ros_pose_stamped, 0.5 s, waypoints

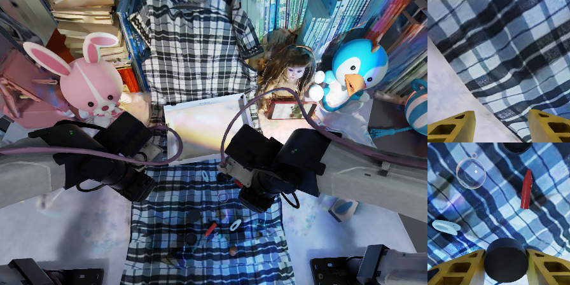R 181 -112 73, 5 9 -99, 82 -58 -2, 31. L 218 175 61, 11 -5 -99, -55 -83 -2, 42. Camera 58 -2 574, 47 -4 -88, -4 -100 2
right_pose: {position: {x: 0.1806, y: -0.1124, z: 0.0729}, orientation: {x: -0.887, y: -0.459, z: -0.041, w: 0.031}}
right_gripper: {position: 0.0307}
left_pose: {position: {x: 0.2183, y: 0.1753, z: 0.0613}, orientation: {x: 0.956, y: -0.288, z: 0.058, w: 0.007}}
left_gripper: {position: 0.0421}

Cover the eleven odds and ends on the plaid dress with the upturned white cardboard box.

right_pose: {position: {x: 0.1598, y: -0.0790, z: 0.0262}, orientation: {x: -0.902, y: -0.425, z: -0.073, w: 0.030}}
right_gripper: {position: 0.0255}
left_pose: {position: {x: 0.2827, y: 0.2786, z: 0.0633}, orientation: {x: 0.951, y: -0.299, z: 0.072, w: 0.018}}
left_gripper: {position: 0.0479}
